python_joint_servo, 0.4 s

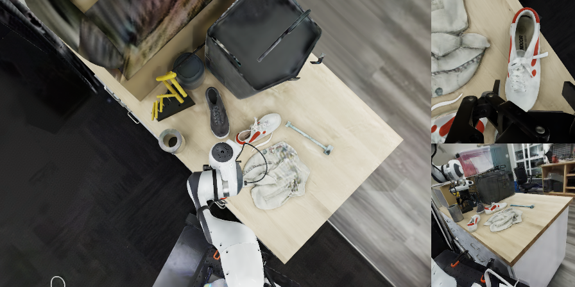R joints 4 21 25 -115 -10 124 1, 490 254 148, -15 -9 -98, -53 85 1, 87. Camera 485 278 1493, 7 3 -100, 44 -90 0
arm.servo_j([0.073, 0.358, 0.429, -2.010, -0.177, 2.160, 0.024])
arm.gripper.move(0.087)

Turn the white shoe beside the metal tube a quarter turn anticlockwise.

finish()
